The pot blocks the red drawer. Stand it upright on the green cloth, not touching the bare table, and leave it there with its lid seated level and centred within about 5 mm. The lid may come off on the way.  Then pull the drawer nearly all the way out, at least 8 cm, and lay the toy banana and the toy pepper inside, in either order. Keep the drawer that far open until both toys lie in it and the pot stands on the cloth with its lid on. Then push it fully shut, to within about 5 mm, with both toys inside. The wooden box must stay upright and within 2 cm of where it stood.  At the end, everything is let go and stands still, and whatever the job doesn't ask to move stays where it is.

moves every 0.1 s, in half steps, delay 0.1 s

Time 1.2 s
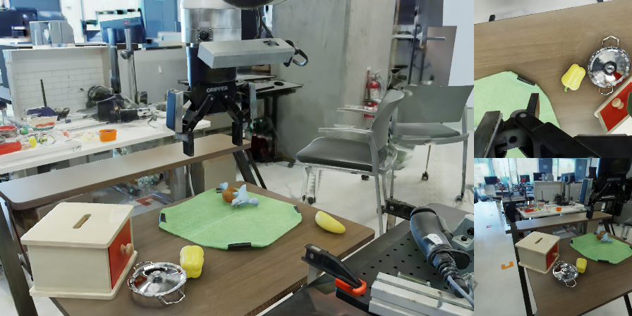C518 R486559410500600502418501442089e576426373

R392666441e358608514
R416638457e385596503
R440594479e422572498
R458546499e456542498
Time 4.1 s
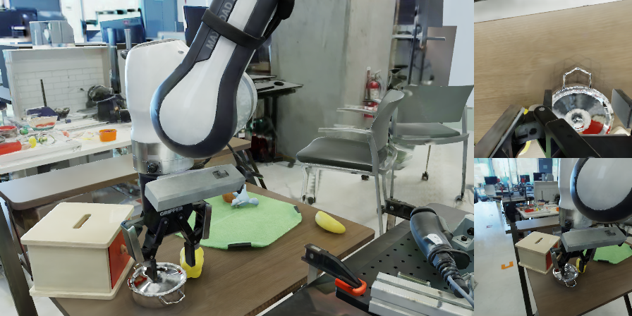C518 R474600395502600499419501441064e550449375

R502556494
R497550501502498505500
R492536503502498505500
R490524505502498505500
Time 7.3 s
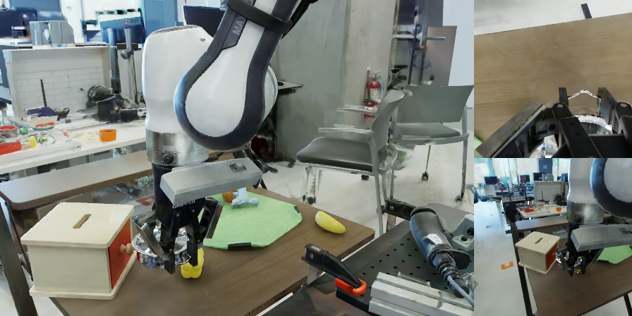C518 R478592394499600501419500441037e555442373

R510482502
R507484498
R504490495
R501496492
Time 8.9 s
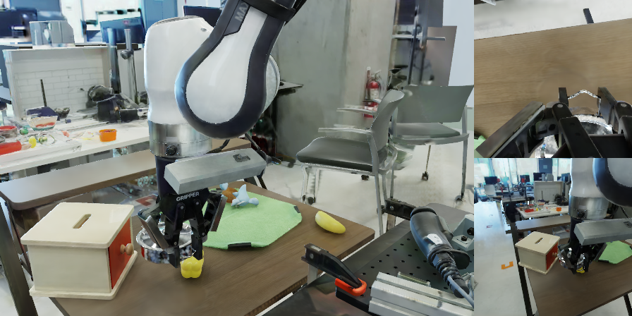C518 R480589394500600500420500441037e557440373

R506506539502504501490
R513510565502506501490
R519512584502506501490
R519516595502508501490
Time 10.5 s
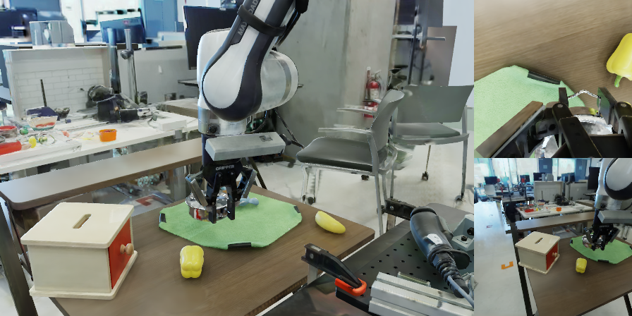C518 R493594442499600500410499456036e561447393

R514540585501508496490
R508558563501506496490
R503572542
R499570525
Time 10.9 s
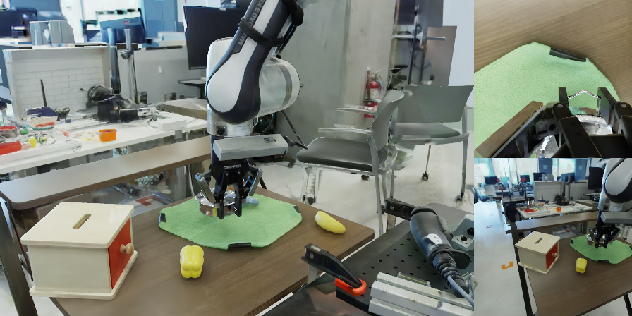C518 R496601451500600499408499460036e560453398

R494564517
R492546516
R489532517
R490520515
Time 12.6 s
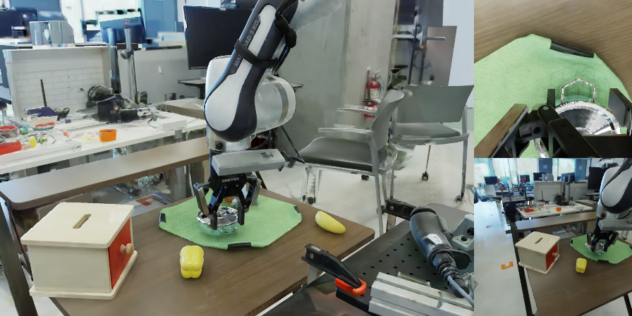C518 R494602453498600501409498459061e558455398

R491430413510520497521
R485452404510524497513
R484470404513528499518
R481478409515528501508
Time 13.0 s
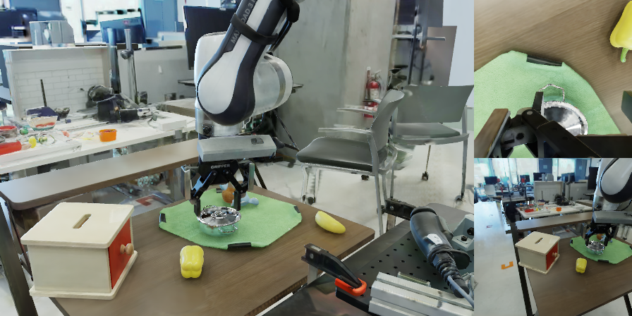C518 R488594441497600505405499468082e557449389

R483482416515528501507
R486480426513526501500
R496480445509520499500
R498480454509516499500
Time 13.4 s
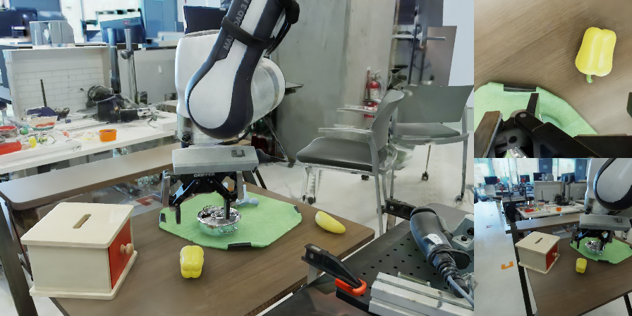C518 R482593430497599511402499479089e553447379

R504482463507514498500
R504484467507512498500
R506486468507510498500
R509486471507510498500
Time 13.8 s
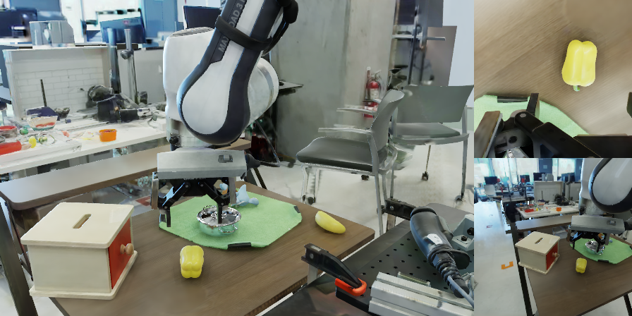C518 R479592425497599514401499484089e552447374

R510488474505508498500
R511488476505508498500
R510488478505506498500
R510488478505506498500
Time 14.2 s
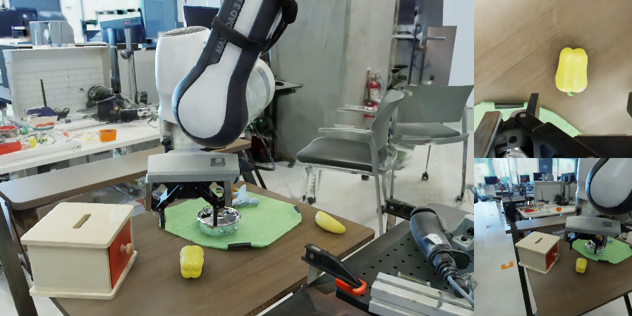C518 R477591422497599515401499487089e551446371

R514490482505506498500
R516490487503504497500
R519492490
R522492493
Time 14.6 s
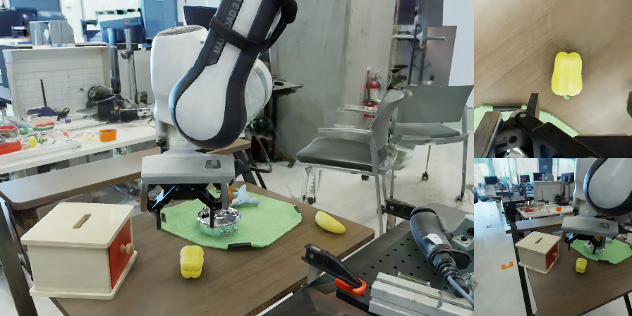C518 R476591421497599516401499488089e550446370

R522492493
R522492493
R518492492
R513490494
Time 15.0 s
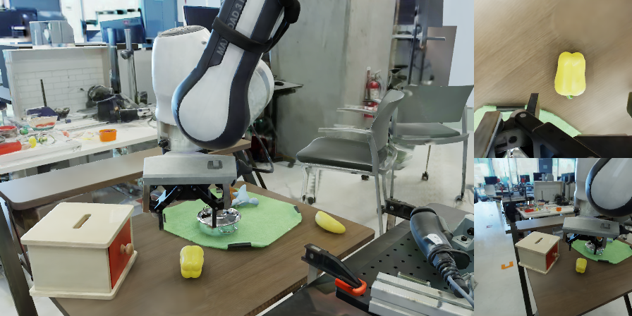C518 R478591421498599517401500489089e551446370

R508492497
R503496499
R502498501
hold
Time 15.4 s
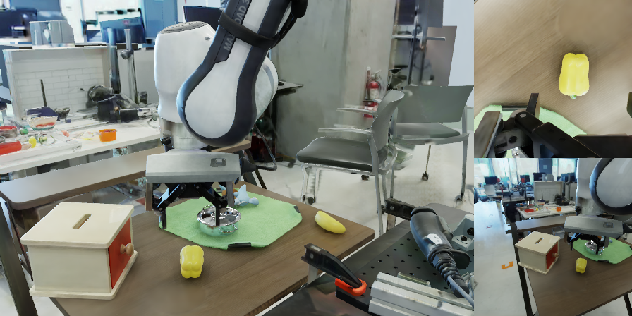C518 R479590420498599517401500489089e552445369

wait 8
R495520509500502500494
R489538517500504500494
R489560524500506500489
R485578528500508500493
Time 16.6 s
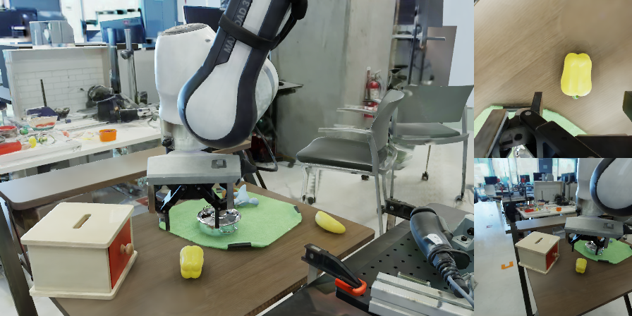C518 R480593421500599517400502490078e550447370

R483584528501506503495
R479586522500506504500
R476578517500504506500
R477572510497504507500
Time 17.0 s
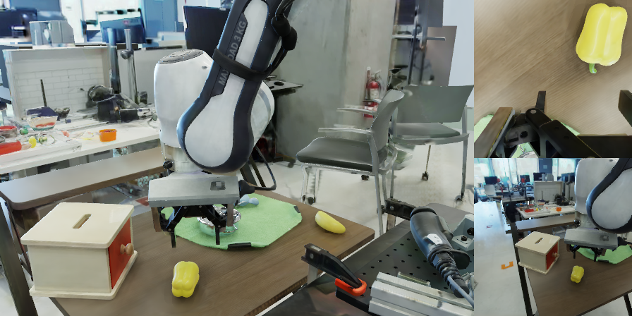C518 R481602424502598518400504492076e546453371

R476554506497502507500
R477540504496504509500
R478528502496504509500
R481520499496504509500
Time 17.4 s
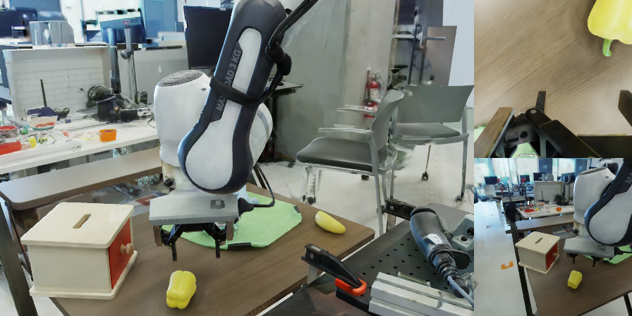C518 R481608424502598519400504492076e544458372

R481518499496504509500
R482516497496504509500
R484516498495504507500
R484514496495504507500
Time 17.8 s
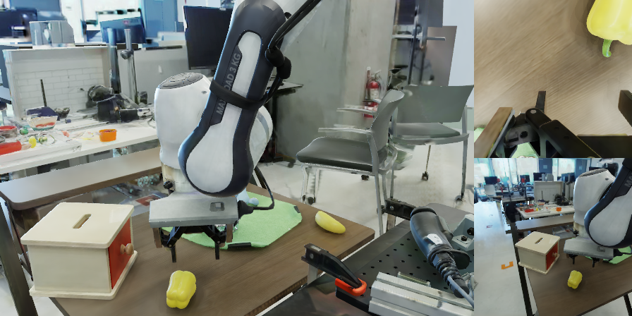C518 R480608424502598519400504492076e543458372

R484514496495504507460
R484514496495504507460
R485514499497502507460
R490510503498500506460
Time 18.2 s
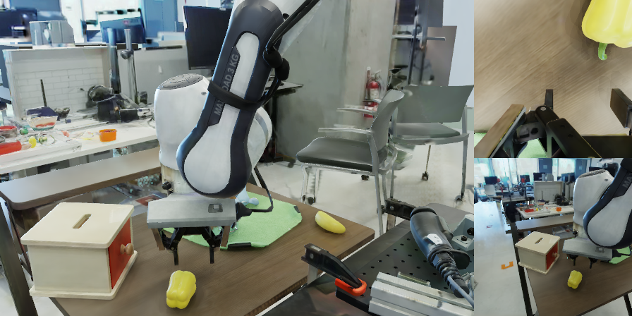C518 R479609424500598518400501494051e543459373

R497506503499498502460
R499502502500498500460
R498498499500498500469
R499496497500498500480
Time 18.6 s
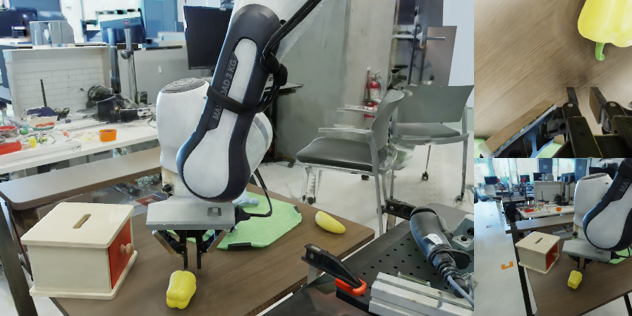C518 R478610424499598517400500494010e543460373

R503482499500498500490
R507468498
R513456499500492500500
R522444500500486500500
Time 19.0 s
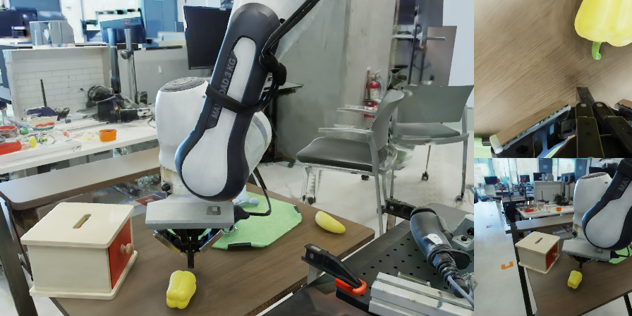C518 R477609424498598518400499492000e543459374

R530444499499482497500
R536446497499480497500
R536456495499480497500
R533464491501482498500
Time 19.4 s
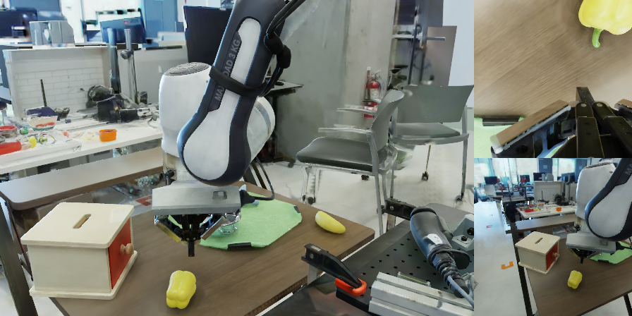C518 R478603426496598517401499483000e546455374

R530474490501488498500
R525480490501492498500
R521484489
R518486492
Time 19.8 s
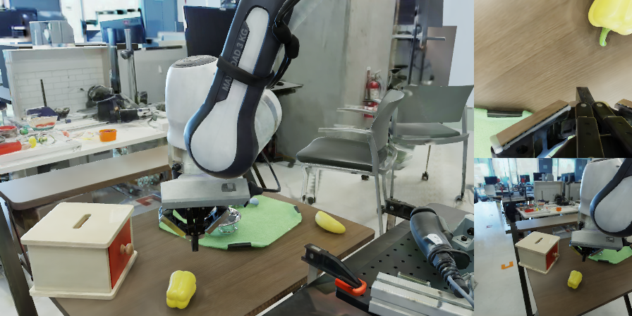C518 R480602425496598517402499479000e547453374

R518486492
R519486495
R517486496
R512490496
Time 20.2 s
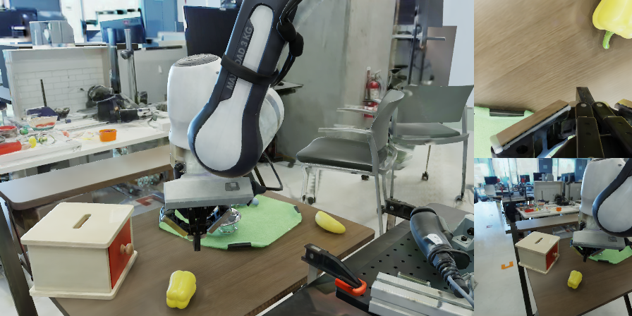C518 R481601425496598517403500477000e548452374

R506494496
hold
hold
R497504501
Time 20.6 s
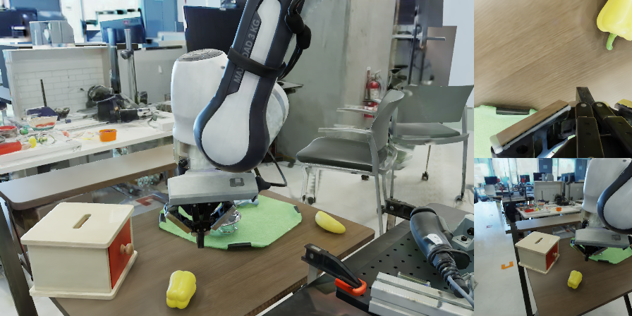C518 R482600424496599517403500478000e549450375

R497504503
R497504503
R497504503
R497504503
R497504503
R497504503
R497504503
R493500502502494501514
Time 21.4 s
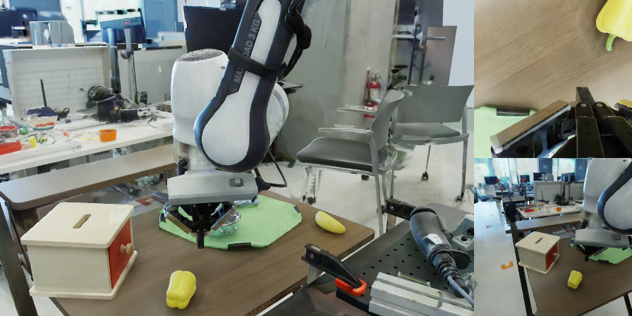C518 R482600424496599517402500478000e549450374

R489498502503486503508
R481494499505474504520
R478490496505464504512
R474488494506456507532
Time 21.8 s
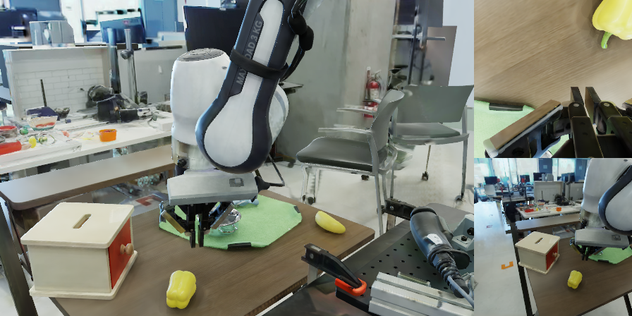C518 R480599424492598519405498469021e549450375

R473484492505450508522
R473482492507446509538
R475480493508444507531
R476476491508444507540
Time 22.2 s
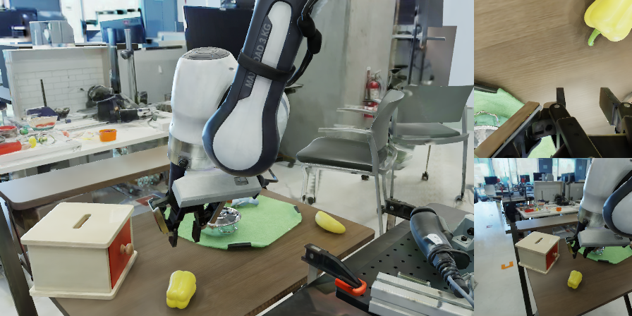C518 R474597423483596520416496446051e550450377

R476474491508444507531
R476472491508444507528
R478472491508444507518
R478470491508444507509
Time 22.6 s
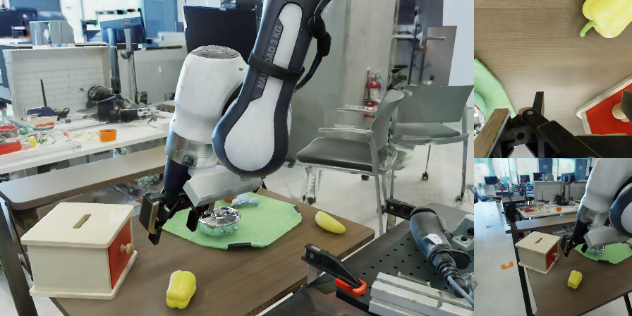C518 R469595422473595517434495425089e552450382

R475468493509444510500
R473468492509442510500
R472470494510444508500
R482476497509460505500
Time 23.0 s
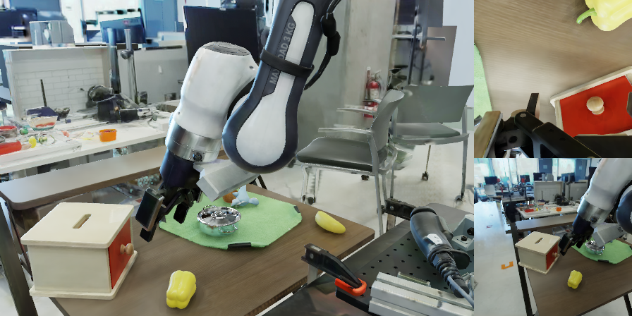C518 R464591420464592512457495410089e555450388

R480478501509462505500
R479482498509464505500
R478484496507464505500
R483490500505474504500
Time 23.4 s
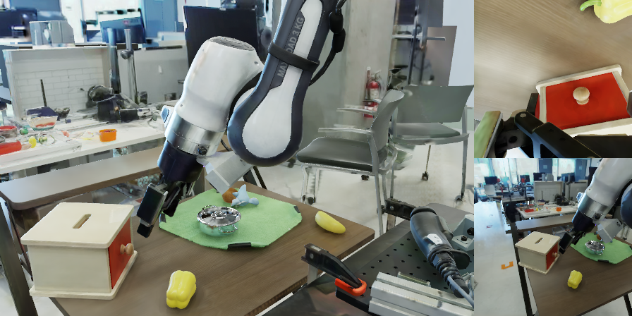C518 R462588419459591508473497404089e559450394

R484494502505476504500
R484498502505474504500
R483500500505474504500
R484500502506476502500
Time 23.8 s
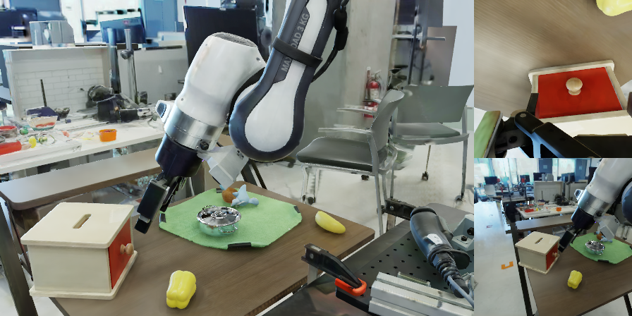C518 R460586418456590505484498401089e561451398

R486502503506478502500
R488504504504484500500
R492506503503490499500
R495506502501492498500
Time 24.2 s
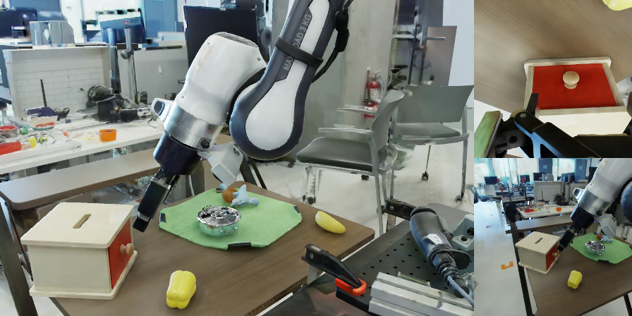C518 R458585419454589503491499400089e563452401

R497508503501494496500
R499508504501494496500
R500508504
R499504502
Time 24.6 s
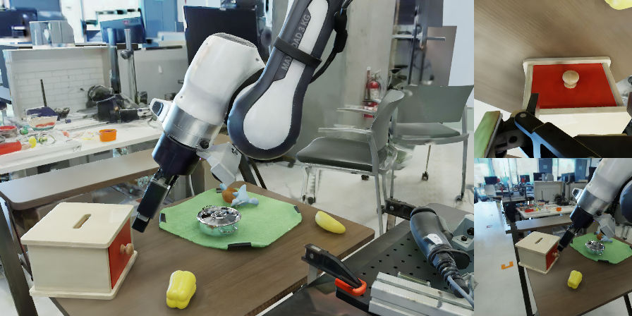C518 R458586419454589503493499400089e563453402

hold
hold
hold
hold
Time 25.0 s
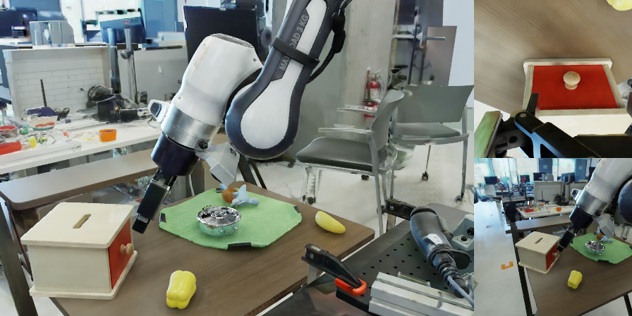C518 R458586419455589502494500400089e563453402

hold
R495514502500502500487
R489530502500502500487
R477550504500502500473
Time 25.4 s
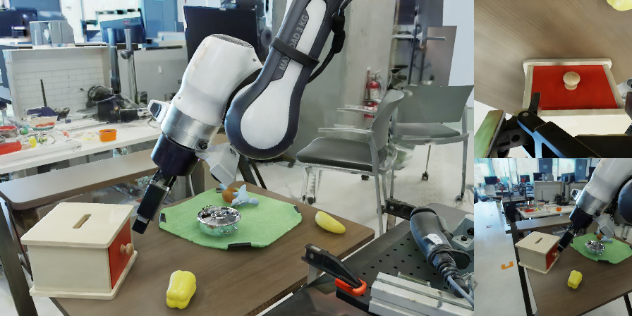C518 R457587419455589502494499400076e562455403

R468564505502500501483
R464564505502500501481
R464560505504500501491
R466550506
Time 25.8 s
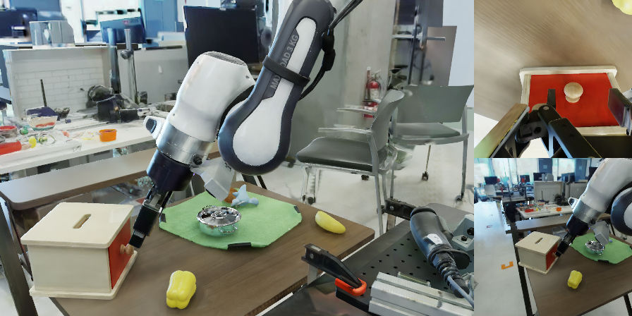C518 R454596419456590501494498400056e559462404

R469542507
R474530507
R478520507
R483514506
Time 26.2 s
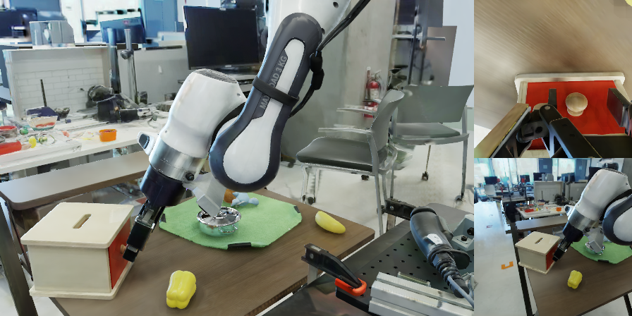C518 R452601419456590501494498400056e556466404

R487508506
R490506505
R492504505
R492502503
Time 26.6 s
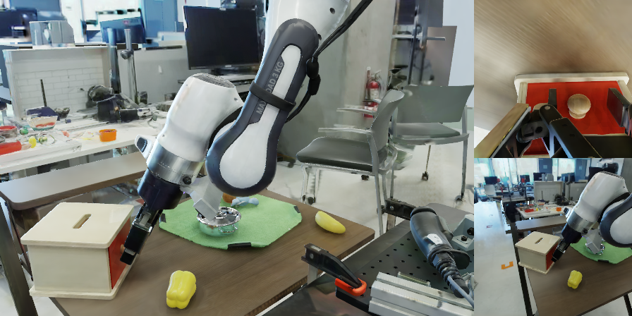C518 R451602419455589501494498400056e555468404

R494502504
R495502502504500501460
R496502500502502501460
R494500500501502503460
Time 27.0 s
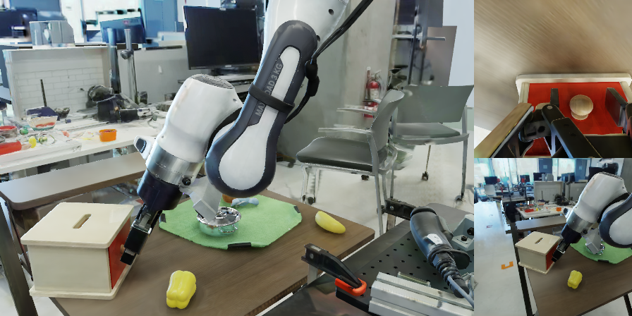C518 R450602420456590503495500400042e555468403

R496498500499502502460
R497498501499502502469
R500500500497502501476
R500500500497502501476
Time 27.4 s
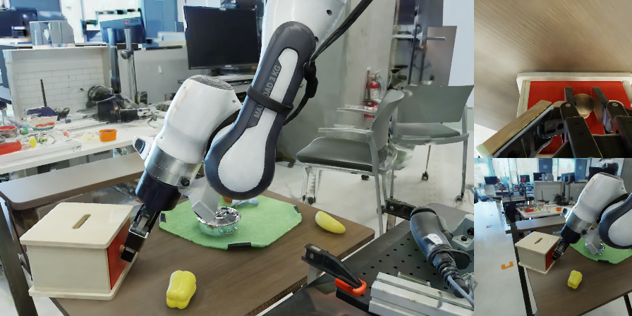C518 R450602420455589503494500400024e554468402

R500498500497502501476
hold
hold
hold
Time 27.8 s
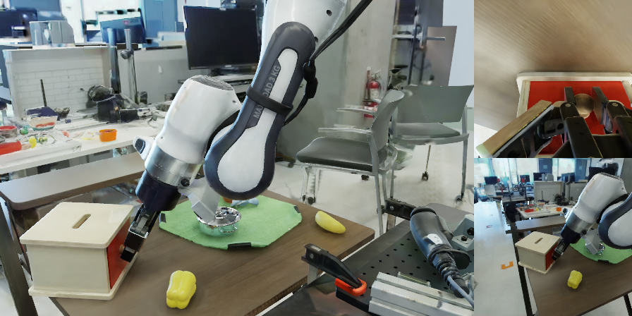C518 R450602420455589503494500400024e554468403

hold
R520498497
R540498496
R560498495
R579496494
R595496494
